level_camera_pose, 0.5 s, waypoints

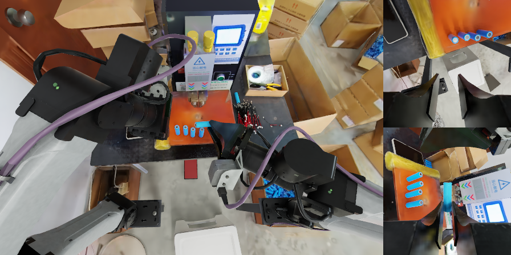R 53 389 167, -85 15 50, 14 -86 49, 13. L -75 411 168, 23 90 37, 96 -15 -23, 31. Camera 642, 1 92 40, 100 -1 0
R513597292415515550514414549013 L481603292523590537596485477031

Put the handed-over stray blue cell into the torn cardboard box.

R513597292415515550514414549000 L494595290569571514544474414031
